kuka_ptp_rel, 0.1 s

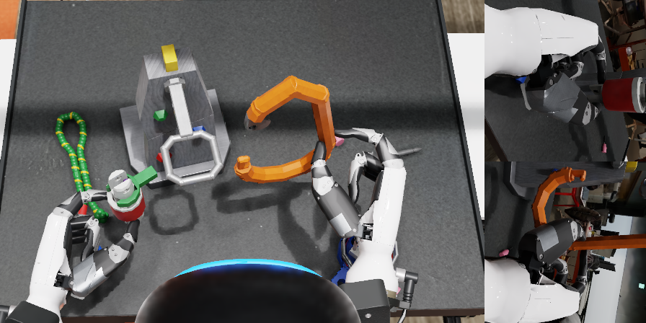R joints 7 -5 12 -3 -8 -24 -27, 327 -99 214, 75 62 25, 58 -79 20, 14, tips 5 86 180, -5 118 177, -14 82 116, -32 84 115, -51 89 116. L joints 13 42 -24 2 -27 -31 13, 277 122 125, 55 -83 6, -83 -55 4, 28, tips -3 -79 182, -12 -124 179, -21 -81 116, -38 -83 114, -56 -87 113. Camera 2 17 861, 42 -3 -91, -1 -100 3

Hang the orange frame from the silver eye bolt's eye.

R: PTP_REL {A1 0.12, A2 0.24, A3 1.01, A4 0.03, A5 -0.71, A6 -0.01, A7 -0.85}
R: GRIP(0.0)
L: GRIP(0.0)
